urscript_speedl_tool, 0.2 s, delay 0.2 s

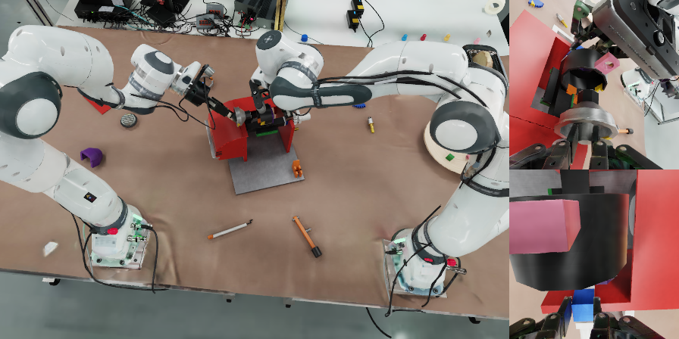R 129 900 668, 25 97 5, -23 1 97, 24. L -62 860 622, 81 51 -30, 19 -71 -68, 16. Camera 1110, 1 90 44, 100 -1 0

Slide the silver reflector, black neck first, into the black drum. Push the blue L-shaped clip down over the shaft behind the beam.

speedl(in_tool([-0.007, 0.006, -0.037, -0.02, 0.01, 0.00]), a=5) # right
rq_move(239) # right
speedl(in_tool([0.000, 0.000, 0.000, 0.00, 0.00, 0.00]), a=5) # left
rq_move(254) # left
